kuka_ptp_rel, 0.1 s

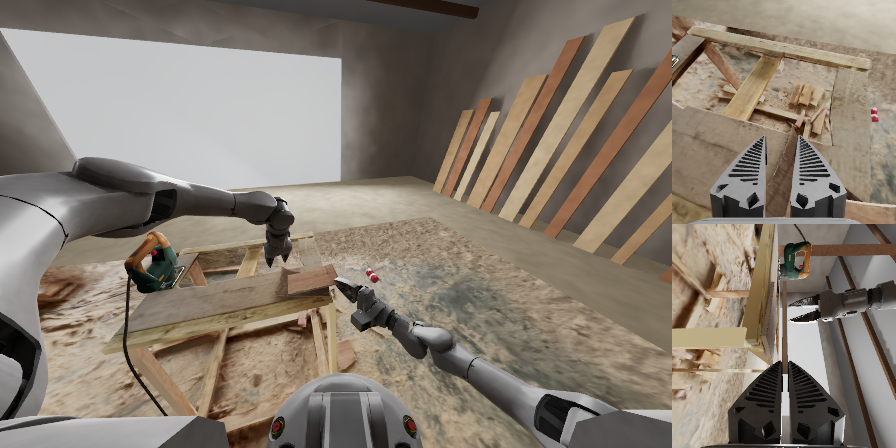R joints -60 -30 -40 -72 -65 18 -26, 455 17 775, 72 70 0, 2 -2 100, 9. L joints -27 37 122 -78 -158 6 58, 545 286 809, 39 25 -89, 52 -85 -1, 54. Base. Camera -124 27 1338, 89 0 -46, -1 -100 0

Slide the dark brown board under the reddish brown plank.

R: PTP_REL {A1 0.18, A2 0.30, A3 -0.25, A4 0.69, A5 -0.21, A6 0.00, A7 -0.44}
R: GRIP(0.0)
L: PTP_REL {A1 -1.83, A2 3.43, A3 0.95, A4 -4.88, A5 1.53, A6 -0.69, A7 0.05}
L: GRIP(54.6)
